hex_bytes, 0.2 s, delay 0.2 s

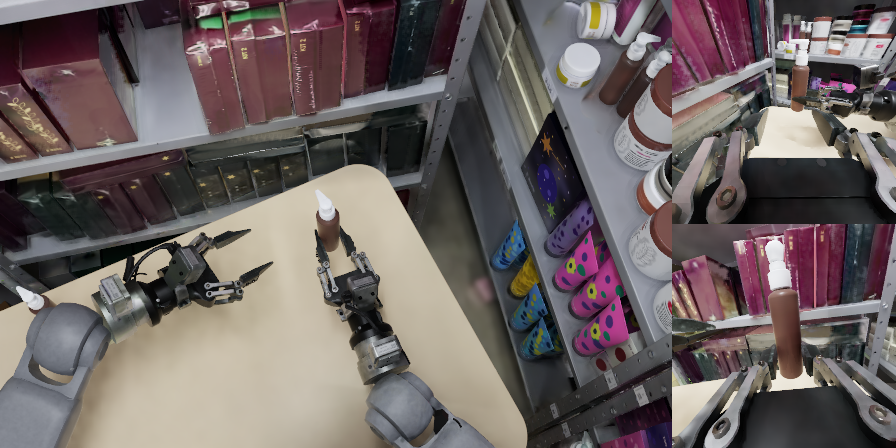R -13 1007 420, -36 0 93, 93 1 36, 35. L -123 969 376, 80 25 55, 56 0 -83, 63. Camera 1181, 0 92 40, 100 0 0

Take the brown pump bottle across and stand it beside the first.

7EE7A681D84C8167FCFFF7FC8119357F58077FE46B
